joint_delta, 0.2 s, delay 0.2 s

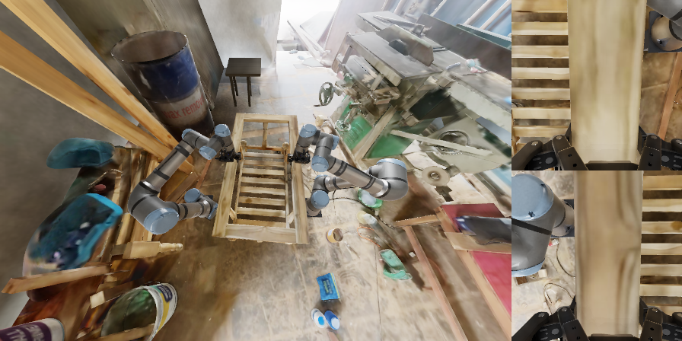R joints -21 -58 -108 -106 92 -109, 202 -274 538, -6 -2 -100, 4 100 -2, 70. L joints -121 -68 -105 -96 89 -209, 215 170 534, 2 -3 -100, 4 100 -2, 73. Camera -329 -19 1390, 49 2 -87, 3 -100 -1

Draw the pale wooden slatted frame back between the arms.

R529513494496502528483 L488517494499499489484
